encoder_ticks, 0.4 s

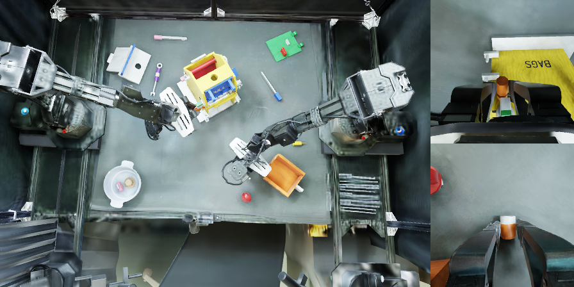R joints 15 12 38 47 19 -75, -154 -97 17, -35 32 -88, 66 75 1, 15. L joints -7 2 29 32 40 119, 23 52 118, 28 -40 -87, 85 52 4, 14. Camera -267 -11 1064, 19 0 -98, 2 -100 1
2216,2185,2480,2582,2269,1197,15,1968,2073,2381,2413,2501,3405,14

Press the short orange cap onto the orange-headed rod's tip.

2156,2091,2487,2481,2343,1297,0,1968,2073,2381,2413,2501,3405,0
